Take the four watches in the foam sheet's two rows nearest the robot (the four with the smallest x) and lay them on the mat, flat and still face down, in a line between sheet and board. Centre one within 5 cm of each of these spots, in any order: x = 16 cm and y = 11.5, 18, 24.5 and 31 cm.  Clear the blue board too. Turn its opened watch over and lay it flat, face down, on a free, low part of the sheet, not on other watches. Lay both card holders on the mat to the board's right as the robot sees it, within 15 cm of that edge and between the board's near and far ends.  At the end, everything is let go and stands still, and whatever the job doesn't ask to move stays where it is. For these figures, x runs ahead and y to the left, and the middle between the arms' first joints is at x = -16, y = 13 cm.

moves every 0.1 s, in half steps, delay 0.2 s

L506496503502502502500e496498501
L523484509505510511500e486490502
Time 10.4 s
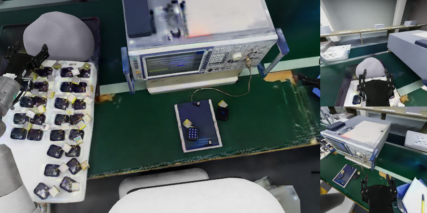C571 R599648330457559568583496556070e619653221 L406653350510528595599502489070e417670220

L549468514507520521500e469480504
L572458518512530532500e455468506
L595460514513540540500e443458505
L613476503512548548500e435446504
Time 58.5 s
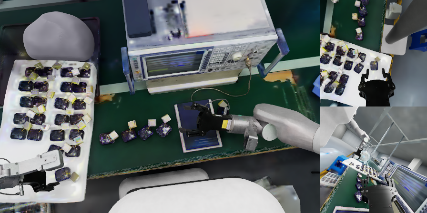C571 R515671301403477501515443581063e623632267 L418694263532594511532500405052e389606182

L502496502
L500496502
L500498502
hold
hold
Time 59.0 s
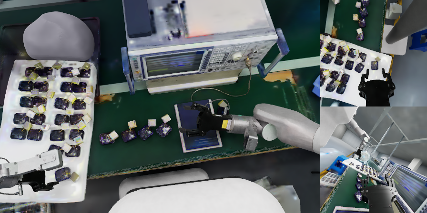C571 R515671301403477501515443581063e623632267 L418693263532594511532500405052e389606181

hold
hold
hold
hold
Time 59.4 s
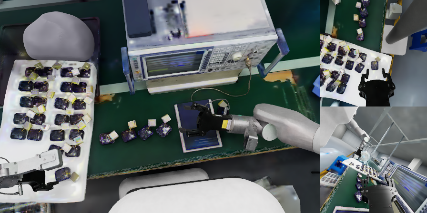C571 R515671301403477501515443581063e623632267 L418693263532594511532500405052e389606181

hold
hold
hold
hold
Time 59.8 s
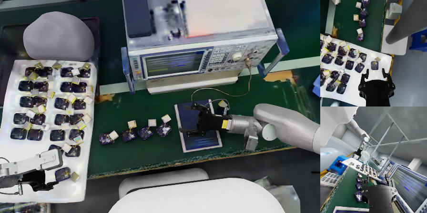C571 R515671301403477501515443581063e623632267 L418693263532594511532500405052e389606181

hold
hold
hold
hold
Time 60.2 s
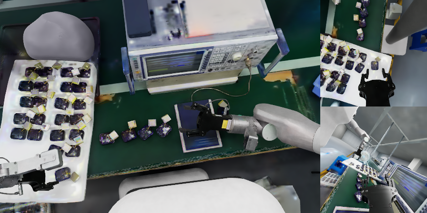C571 R515671301403477501515443581063e623632267 L418693263532594511532500405052e389606181

done
